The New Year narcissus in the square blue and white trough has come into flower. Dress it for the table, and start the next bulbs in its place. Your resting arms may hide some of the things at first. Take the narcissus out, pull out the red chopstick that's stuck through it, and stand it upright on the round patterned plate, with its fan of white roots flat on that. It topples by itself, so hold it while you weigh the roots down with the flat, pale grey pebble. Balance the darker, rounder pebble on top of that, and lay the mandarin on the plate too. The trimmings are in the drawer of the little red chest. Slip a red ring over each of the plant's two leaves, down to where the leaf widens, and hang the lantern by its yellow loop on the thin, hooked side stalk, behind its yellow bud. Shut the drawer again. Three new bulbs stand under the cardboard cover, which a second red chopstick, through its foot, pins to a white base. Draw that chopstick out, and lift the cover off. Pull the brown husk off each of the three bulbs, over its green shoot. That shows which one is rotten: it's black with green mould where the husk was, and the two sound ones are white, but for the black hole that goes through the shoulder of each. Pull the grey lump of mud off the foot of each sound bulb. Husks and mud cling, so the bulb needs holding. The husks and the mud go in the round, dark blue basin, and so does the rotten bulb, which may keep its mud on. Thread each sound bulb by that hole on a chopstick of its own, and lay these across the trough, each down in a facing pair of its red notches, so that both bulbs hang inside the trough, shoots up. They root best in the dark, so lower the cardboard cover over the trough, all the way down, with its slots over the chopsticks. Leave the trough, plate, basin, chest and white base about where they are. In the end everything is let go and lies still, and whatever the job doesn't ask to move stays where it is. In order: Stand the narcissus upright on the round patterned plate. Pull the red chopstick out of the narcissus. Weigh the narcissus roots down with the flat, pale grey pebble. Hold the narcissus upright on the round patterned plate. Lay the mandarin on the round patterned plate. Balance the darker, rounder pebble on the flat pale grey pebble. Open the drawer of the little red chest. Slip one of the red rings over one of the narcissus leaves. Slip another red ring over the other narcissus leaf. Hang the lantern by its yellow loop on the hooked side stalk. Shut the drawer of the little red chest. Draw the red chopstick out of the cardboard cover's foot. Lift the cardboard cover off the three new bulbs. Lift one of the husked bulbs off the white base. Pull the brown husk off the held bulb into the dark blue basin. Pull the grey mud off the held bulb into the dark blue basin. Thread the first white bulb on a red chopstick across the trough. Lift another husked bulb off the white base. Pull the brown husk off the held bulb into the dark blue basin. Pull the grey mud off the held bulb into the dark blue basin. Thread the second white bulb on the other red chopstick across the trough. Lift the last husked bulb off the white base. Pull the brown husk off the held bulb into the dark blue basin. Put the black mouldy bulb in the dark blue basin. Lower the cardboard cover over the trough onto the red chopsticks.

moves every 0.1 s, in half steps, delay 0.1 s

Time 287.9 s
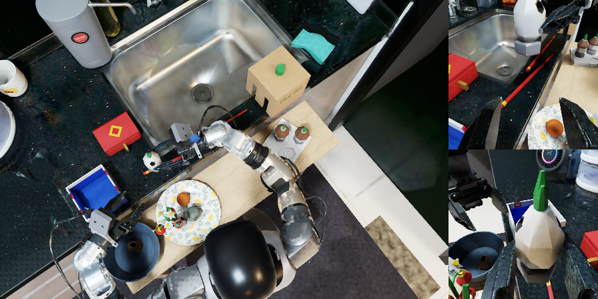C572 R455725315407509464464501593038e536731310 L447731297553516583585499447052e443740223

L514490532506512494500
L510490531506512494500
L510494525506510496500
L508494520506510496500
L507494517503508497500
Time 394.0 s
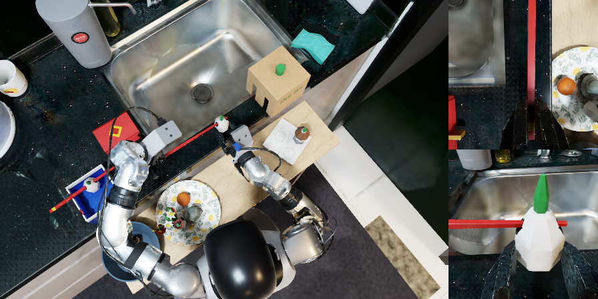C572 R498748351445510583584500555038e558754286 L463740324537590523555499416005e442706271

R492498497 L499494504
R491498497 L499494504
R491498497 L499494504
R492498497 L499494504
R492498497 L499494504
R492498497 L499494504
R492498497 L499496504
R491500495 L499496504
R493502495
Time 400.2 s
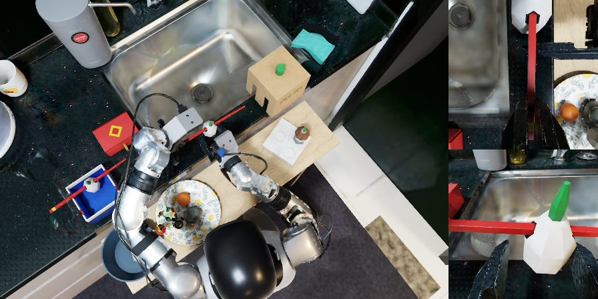C572 R488747347443511581582498557052e552754288 L475739333536590526554502416005e450704280

R509496505 L496502499
R508498507 L496502499
R508498507 L496502499
R508498507 L496502499
R508498507 L496502501
R510498508 L496502501
R510498508 L496502501
R508498507 L496502499
R508498507
R510498508
R510498508
R510498508
R508498507
R508498507
R509498505
R509498505
R507498505
R507498505
R507498505
R507498505
R507498505
R505498504
hold
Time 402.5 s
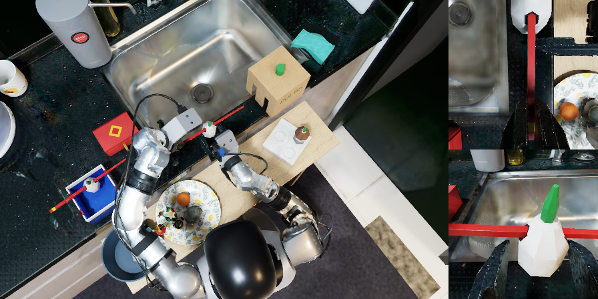C572 R488746347444510582583499556052e552755287 L474739333536590526555502416005e450704280

hold
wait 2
R517504474
R534506451
R527506454
R537510468503500499500
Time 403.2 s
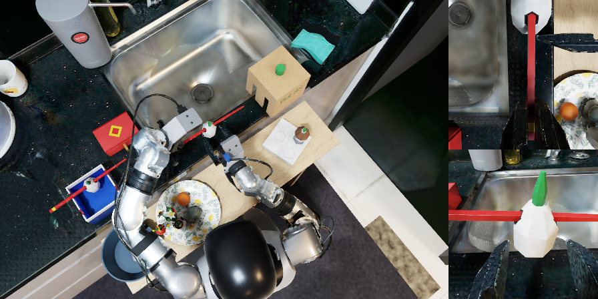C572 R493746342445509583583499556052e556755283 L474739333536590526555502416005e450704280

R555522477501506498500
R558522480501508498500
R559514489504510501500
R569518497504514501500
R578524500504516501500
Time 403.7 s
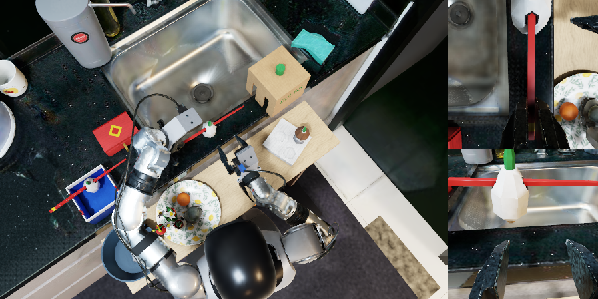C572 R506752339451510586587499550052e565755274 L474739333536590526555502416005e450704279

R578522500504516501500 L497490503509498505495
R580524501504516501500 L494480504518498510495
R578528500502518501500 L496472505524500510495
R581530499500518500500 L496470505526502511495
R582530497501518498500 L494472504528502512495
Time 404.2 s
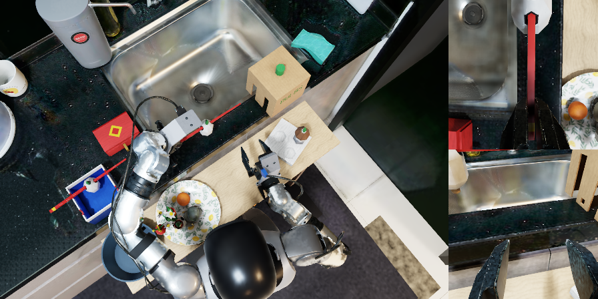C572 R522757339462507592592500538052e572752262 L472736333530589536555515418005e447704277

R582532495501518498500 L490476503525500513495
R583532493501520498500 L487480500524500515495
R584534491501522498500 L483484500526500516495
R582536490499522497500 L477486498526500516495
R582538495499520497500 L477486498526502516495
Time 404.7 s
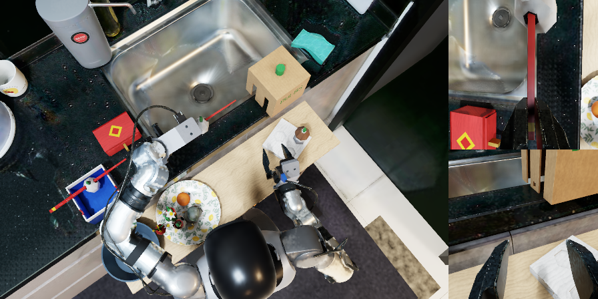C572 R539762338476506597597501524052e574749254 L468734333520584551553535422005e443704272

R585538500499520497500 L479484499526502516495
R584542502497520497500 L478484501526502517495
R583544506497516497500 L478480503528502518495
R578544508494512498500 L478480503528502518495
R571542508494510498500 L480482503524502515495
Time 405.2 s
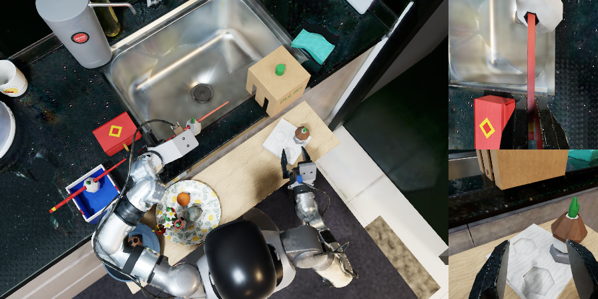C572 R555769340488506599599500512052e574749252 L462733332511576564547552429005e439707267

R558532510496508499500 L486484504521502512495
R540522506499506497500 L490486505516500508495
R523514500 L485484505519500511496
R512508496 L477480505524500515496
R508506494 L471480503526498516495
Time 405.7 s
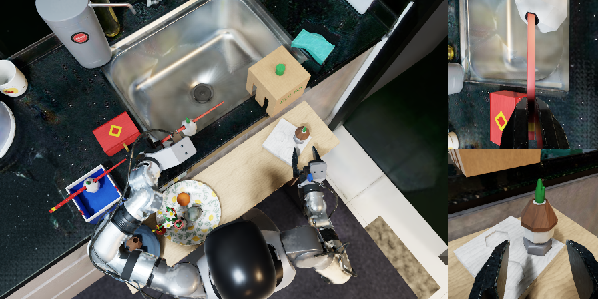C572 R562773342491505599600500509052e574750254 L459732331506569572543563435005e437708263

R508506496 L486482504519502511495
R508506496 L490482505518502510496
R508506494 L488482504519500511496
R508506494 L484484503519500511495
R508506496 L484484503521500512495
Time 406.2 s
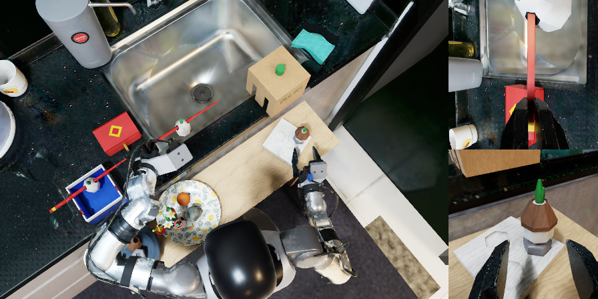C572 R562773342491505599600500509052e574750254 L455731331501562579538573443005e435710258

R508506496 L484482503521500512495
R508506496 L490484503514500509496
R508506496 L496484505511502506495
R508506494 L498486506508500503496
R508506496 L498488506506500502495
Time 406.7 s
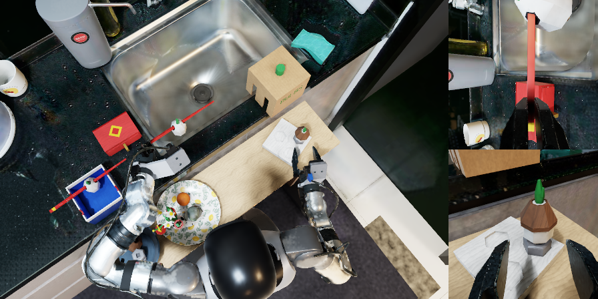C572 R562772342491505599600500509052e574750254 L454730331499556583534578447005e434711255

R506506496 L496490505
R506506496 L496490505
R506506496 L498490506
R506508496 L498490506
R506508496 L496490505
R506506496 L496488505
R506506496 L496488505
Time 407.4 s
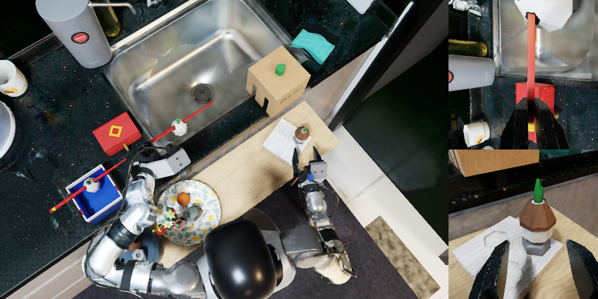C572 R562773342491506599600500509052e574750254 L454730331499556583534578447005e434711256

R506506496 L496490505
R506504496 L496490505
R506506496 L496490505
R506506496 L496490505
R506506496 L496490505
R506506496 L495490502
R506504496 L497494501
R503502497
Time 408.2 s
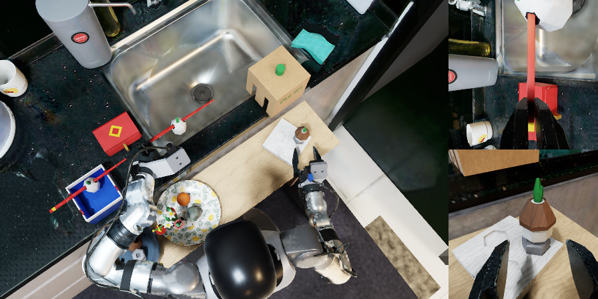C572 R562773342491506599600500509052e574750254 L453729331499555584534579449005e434712256

hold
R503502497
R503502497
R503502499
R503502497
R503502497
R501502496 Le499528510
R501502498 Le501556522
R501502498 L497486503e507572530
R501502496 L492474504509498503495e513570530
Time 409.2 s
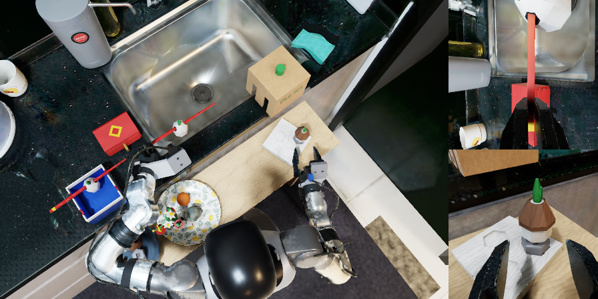C572 R562773342491506599600500509052e574749254 L454732331500558582534577446005e435719259

L489472502509496503495e519566530
L487476500507496505495e525564530
L490480499505496504495
L488486498504496506495
L494494498
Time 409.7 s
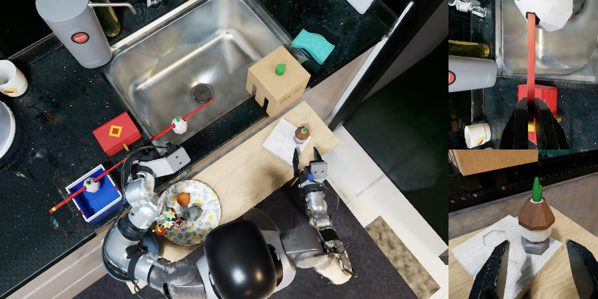C572 R562773342491506599600499509052e574749254 L453728332498554584535579450005e439731264

hold
L504502499
L504502499
L504502499
L504502499
L504502499
L504502499
L504502499
L504502499
L504502499
L504502499
L504502499
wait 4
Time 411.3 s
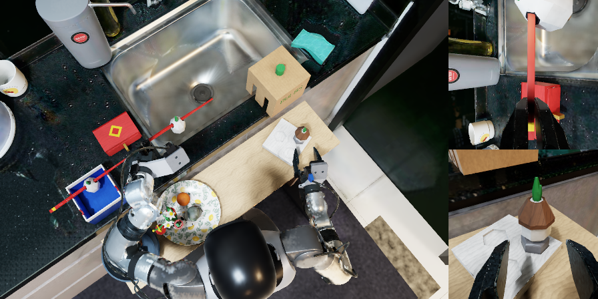C572 R562773341491506599600499509052e574749254 L453728332498554584533580449005e438731263

hold
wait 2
R501512515500494500500 L476494483504500499495
R501522528500486500500 L453492465508500501495
R506530536499484502500 L438484453515500501495
R508518526500490500500 L462480470512502502495
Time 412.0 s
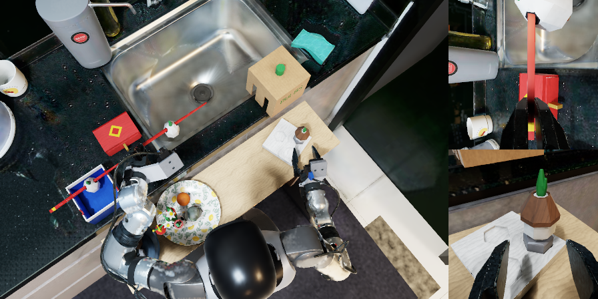C572 R562777344484507598599499516052e573750257 L446730327497553585534580451005e437733257

R507510530 L459478471511502504495
R499504540 L448488467509502505495
R497502550502498501500 L430496457509500505495
R499504534 L455488471509500503495
R500504523 L456484468509500503495
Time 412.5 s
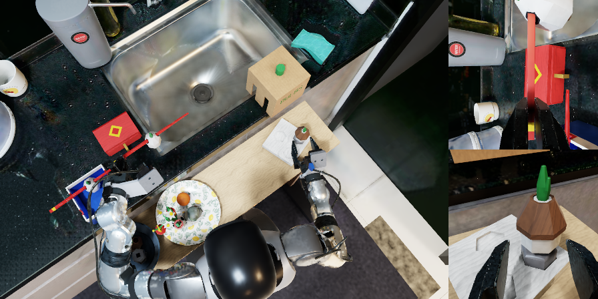C572 R562779351481508598598499519052e572752265 L435729320495548588532584456005e436737245

R499500521 L451488458507500505496
R497496527 L437496444505500504495
R499496521 L460488463506500502495
R500496513 L463484461506502502495
R501494509 L459486454
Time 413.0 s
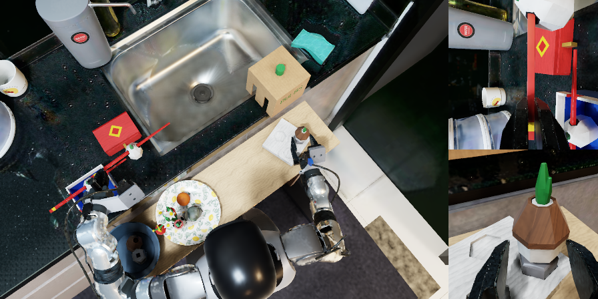C572 R562780354481509598598499519052e572752267 L425727311493544590530586460005e438739238

R499492508 L445488440504504501495
R499492508 L466490458
R499492510 L466490458504504501495e502488471
R499492510 L462494451504504501496e500484468
R499492508 L449494440
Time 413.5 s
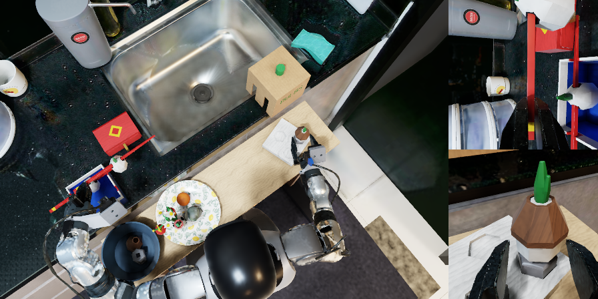C572 R562780354481509598598499519052e572752267 L414726301493544590529587460005e438739233

R499492508 L467488461506504502495
R499492508 L468496459
R499492508 L464508451501504503496
R499492508 L452510439501502504495e499474472
R499492508 L461524448e502482471
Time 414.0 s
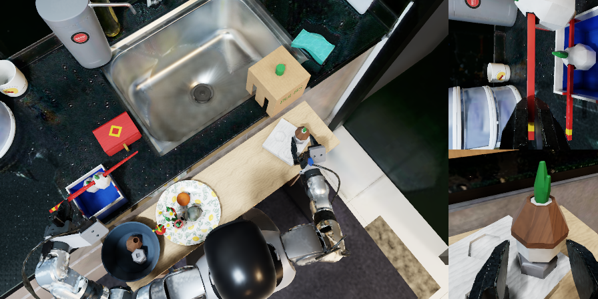C572 R562780354481508598598499519052e571752268 L404728290492542590528588461005e438737230

R499494508 L475534464
R498498506 L491522482508504503495
L499524491
L501526496
L501532496e507504486
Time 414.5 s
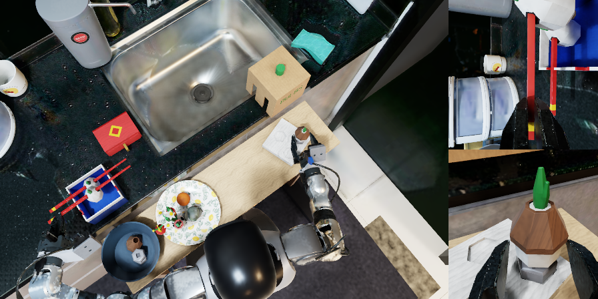C572 R562779355481508598598499519052e571753268 L400735285492540591527589464005e439737227

L503520497e505498485
L504518499
L504510501
L504516499
L503516499
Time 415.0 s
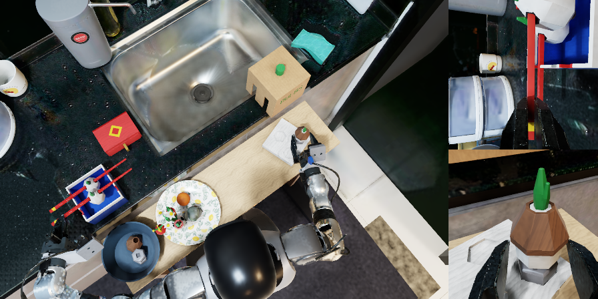C572 R561779355481508598598499519052e571753268 L400740285492540591527589463005e440738226

L503514499
L503516499
L504512499
L504506499
hold
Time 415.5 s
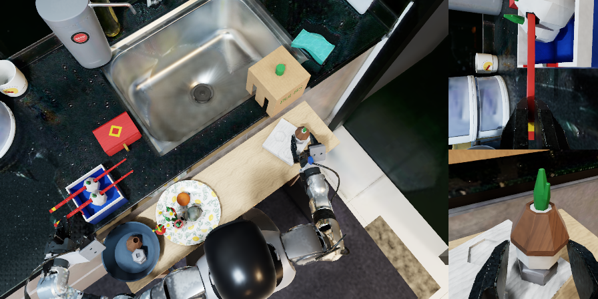C572 R561779355481507598598499519052e571753268 L400743285492540591527589463005e441740226

L503498499
L503498499
L502496501
L502496501
L502496501
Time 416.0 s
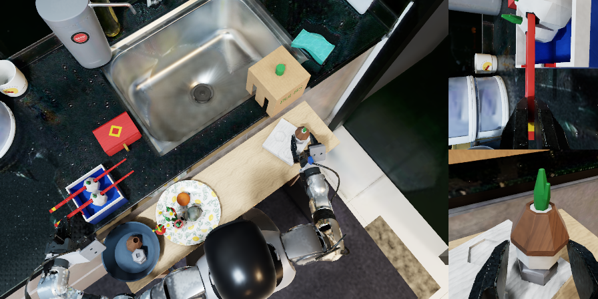C572 R561779355481507598598499519052e571753268 L401743285492540591526589463005e441740226

L502494501
L502494501
L503494499
L503494499
L502494501
L502494501
L502494501
L503494499
L503494499
L502494501
L502494501
L502494501
L503494499
L503494499
L502494501
L502494501
L503494499
L503494499
L503494499
L502494501
L503494499
L503494499
L503494499
L500494500
R500500500500500500460 L503498499
R500500500500500500460 L503504497
R500500500500500500462 L503508497
R500500500500500500463 L503508497
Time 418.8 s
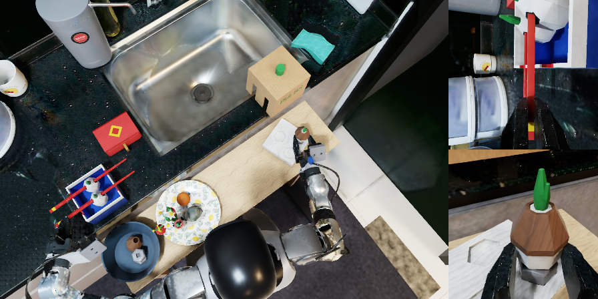C572 R561779355481507598598499519038e571753268 L401744284493540591526589463005e441740226

R500500500500500500463 L501506496
R500500500500500500463 L499504497
hold
hold
hold
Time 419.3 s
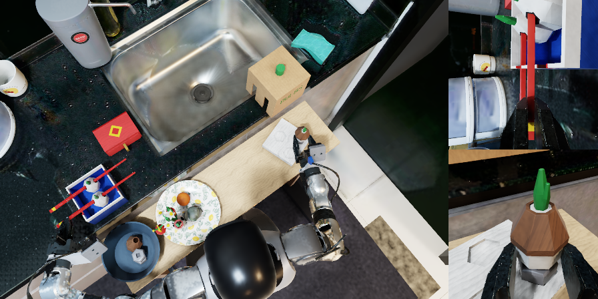C572 R561779355481507598598499519038e571753268 L401745284492540591526589463005e441741226

hold
L501506498
L501512498
L501512498
L500514500
L502516501
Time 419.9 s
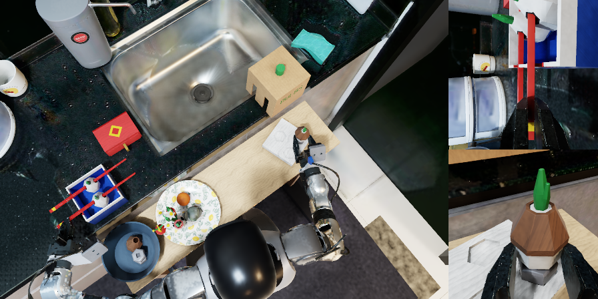C572 R561779355481507598598499519038e571753268 L401746284492540591526589463005e442741226

L502514501
L502508501
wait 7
L500504500
L500508500
L500506500
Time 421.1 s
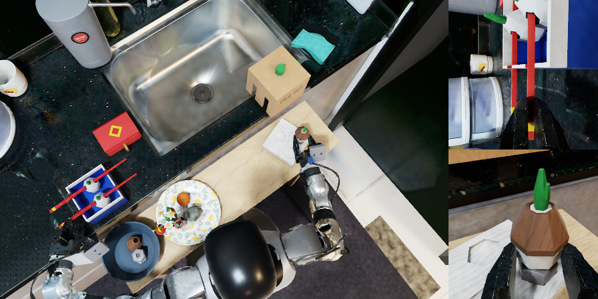C572 R561779355481507598598499519038e571753268 L401748284492540591526589463005e442742226

hold
L500500500500500500524
L500500500500500500523
L500502500498500499516
hold
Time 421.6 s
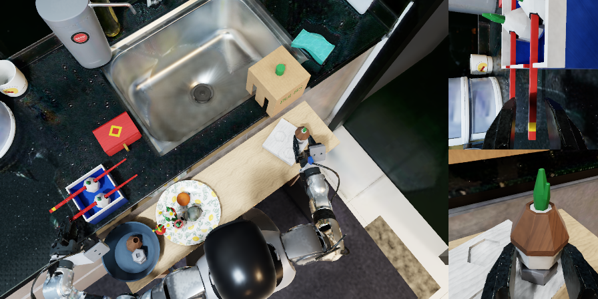C572 R561779355481507598598499519038e571753268 L401748284492540591526589463027e442742226

hold
hold
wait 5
R501486498 L501490479
R501472498 L504482459
R490446492 L514474454505490493500
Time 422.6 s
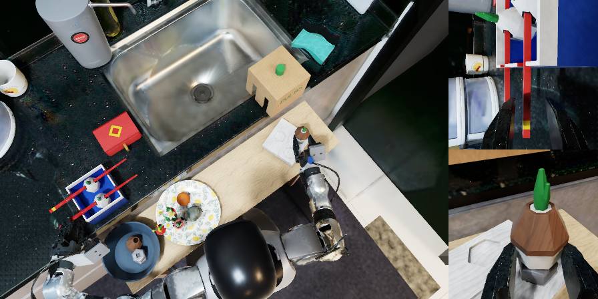C572 R561777355480508598598499520038e572752268 L401749281493543590527588460027e443742224

R485430488 L523474464506482489500
R484444490 L519476481505484491500
R465456486501488503490 L518478491504480489500
R451464476499480502490 L522486493503476484500
R446464473500476500490 L524494492502474482500
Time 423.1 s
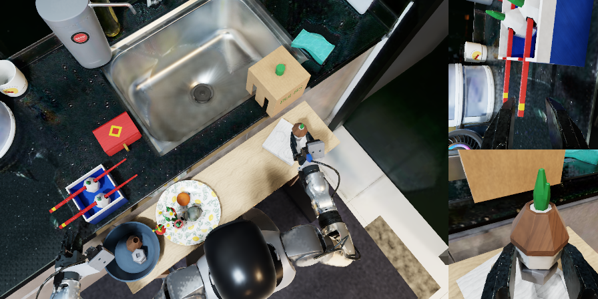C572 R555766352475507597597499525038e577748264 L407747276485544589541585465027e449744217

R436468471500472500490 L524488498503478480500
R431472472500470500490 L525488502502478477500
R432478470498470499490 L525488502500480475500
R430478469498472499490 L531484509502484471527
R429478467497470501490 L531480513503488467527
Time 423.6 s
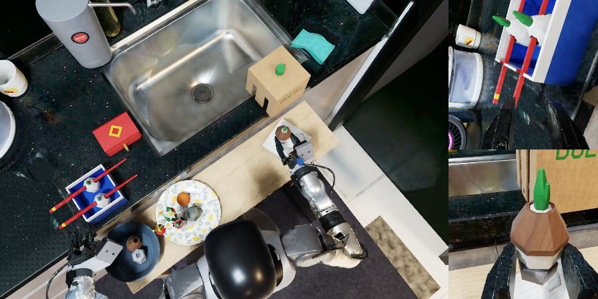C572 R540760347455507589589499545038e580745264 L413744278480546587558577473039e453747215

R431478467497470501490 L532482518505490468514
R428476469500470500490 L535480521505494468500
R423472471500468500490 L538476526504498465500
R427472472502470501490 L539476528503502467500
R427474472499468502490 L543478530504504465500
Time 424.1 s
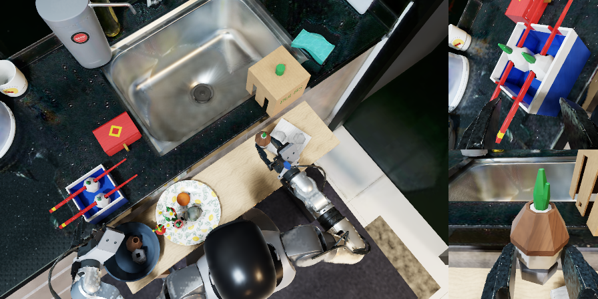C572 R524755341436507576576499564038e581744268 L421737284489547588574562476053e450745216

R426476470499468502490 L546480531504508465500
R430476471499470502490 L545482529503508467500
R430478471500470500490 L545484529501510466500
R428478470498468499490 L546484531501512466500
R431478472498470499490 L541484529502512469500
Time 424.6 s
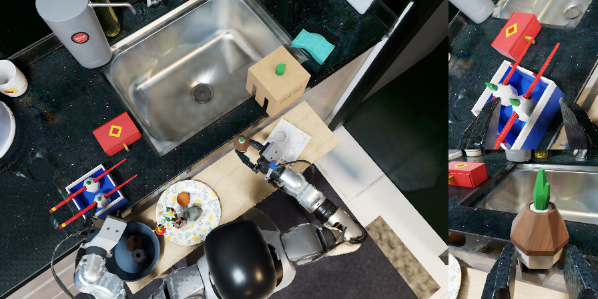C572 R508750335420507559559499581038e579744276 L432731291507544589584545471053e444741222

R431482472498470499490 L538488526500514468500
R428482470498468499490 L536490525499514468500
R431482472497470501490 L532492524500514470500
R433486474497470501490 L526494522498514470500
R430486476498470499490 L524494523499516468500
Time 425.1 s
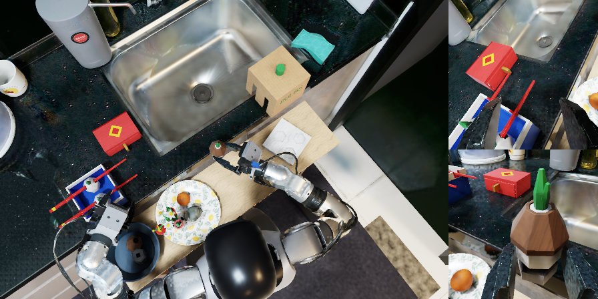C572 R492745329408506539539499592038e573744286 L441727297527540588587529460053e439739229

R430484476498472499490 L520494522500516470500
R430486476496472499490 L520492522500516470500
R428486475496470499490 L520486522499516472500
R429486477496470499490 L520484522497518471500
R429486477498470499490 L519478524497518471500
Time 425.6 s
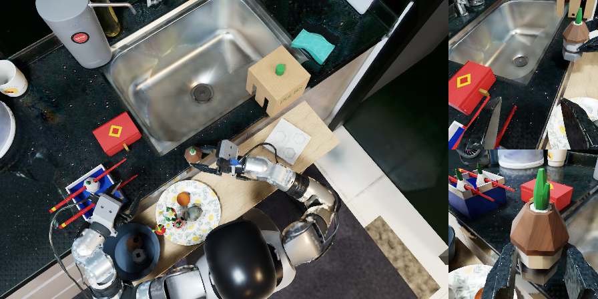C572 R475740323401506515515499599038e563744297 L446723302546532583585512448053e437737236

R431486478498472499490 L521474524497520471500
R437484480498474499490 L522472522498520476500
R459492490499484497490 L514484515496514482500
R467490493500486500490 L506494508498506489500
R468488493500488500490 L499500504500502494500
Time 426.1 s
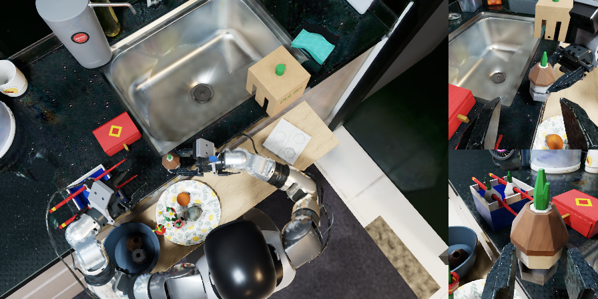C572 R464739318400508497497501600038e552742303 L450718305560526576579500438053e435734242

R467484493501488503490
R473484497501490503490
R478484497501490503490
R481484500503492503490
R482484498503494503490
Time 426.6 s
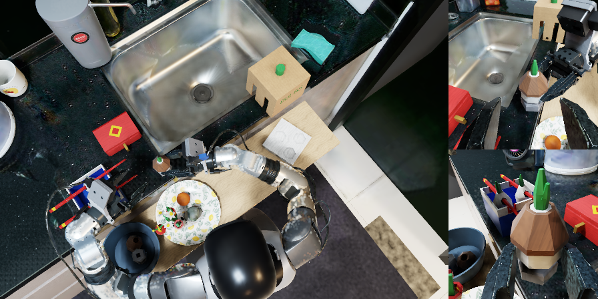C572 R458738316401508488489502599038e546740305 L450718306560525576578499438053e435734242

R482482498503494503490
R482480498503494503490
R484482497501494504490
R490484499
R495484502
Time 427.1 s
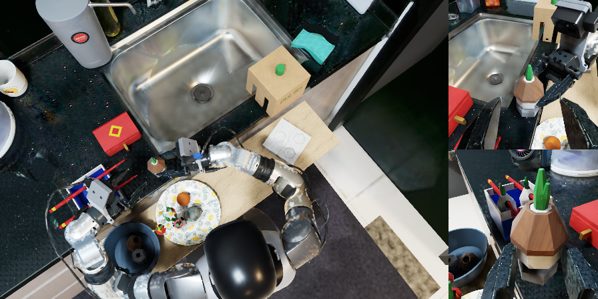C572 R455738315402509485485502599038e543739306 L450718306560524576578499438053e435734242

R497482503
R496482501
R496482501
R496482501
R496482501
R496482501
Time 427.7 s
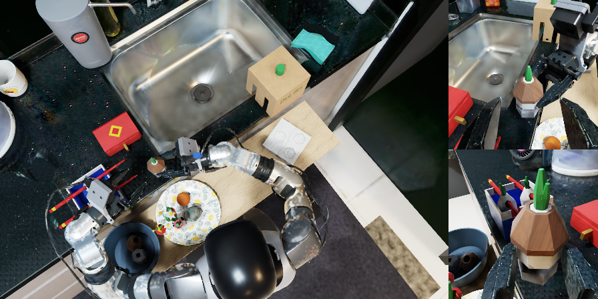C572 R455737315402508484484502599038e543739306 L450718306560524576578499438053e435734242

R497486501
R499490502
R499494502
hold
hold
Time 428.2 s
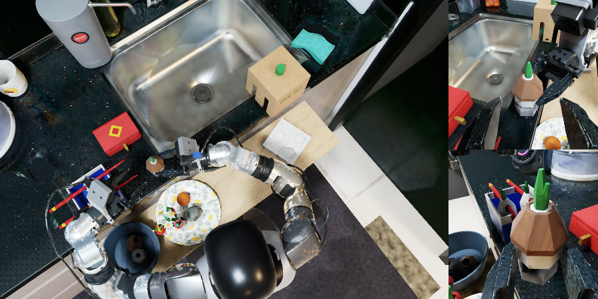C572 R455736315401507485485501599038e543738306 L450718306560524576578499438053e435735242

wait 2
L510516514
L520532528498502499500
L527540537497504501500
L525536536
L520528526
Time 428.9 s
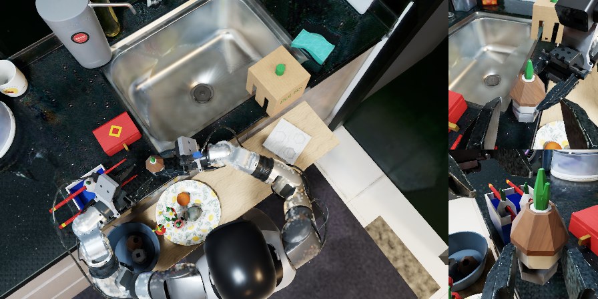C572 R455736316401507485485501599038e543738306 L454724311562524575577497437053e437738245

L517520523
L516514520
L516512520
L514510515
L512508513501502503500
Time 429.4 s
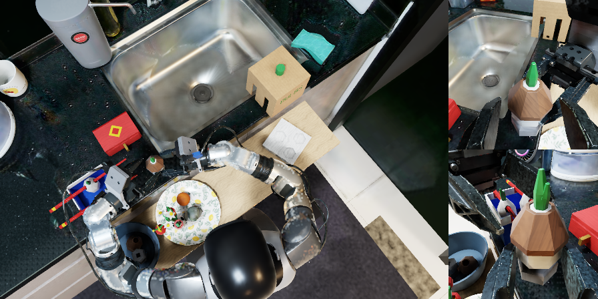C572 R455736316401507485485501599038e543738306 L457727316562525575577497437053e438740248

L509504510
L509504510
L509504512
L511506512
L507502509
